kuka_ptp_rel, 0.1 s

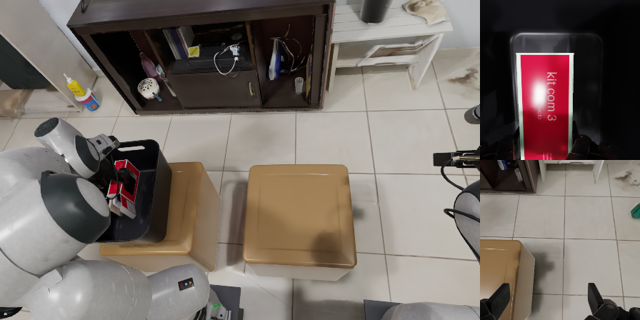R joints -1 -65 -9 -163 -6 127 -7, 347 -354 395, 48 1 -88, 3 -100 0, 89. L joints 24 -2 17 -140 1 138 34, 356 616 172, -1 -1 -100, 11 -99 1, 52. Camera -7 -6 1030, 47 20 -86, 11 -98 -17

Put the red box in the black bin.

L: PTP_REL {A1 0.01, A2 1.63, A3 -0.12, A4 -0.12, A5 -0.91, A6 1.65, A7 0.65}
L: GRIP(51.9)
